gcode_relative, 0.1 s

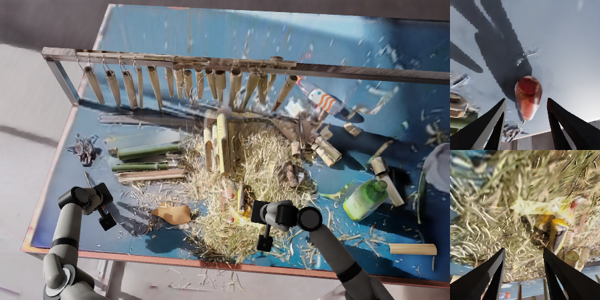R 443 -100 93, 33 9 -94, 13 98 14, 46. L 509 463 31, 29 20 -94, -57 82 0, 49. Camera 42 20 1220, 49 0 -87, 1 -100 0

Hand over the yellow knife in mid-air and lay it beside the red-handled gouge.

T1 G91 G1 X2.8 Y9.6 Z0.0 A-1.5 B-0.1 C1.1 S46.5
T2 G91 G1 X-2.6 Y-2.8 Z5.1 A0.1 B0.1 C0.2 S49.8
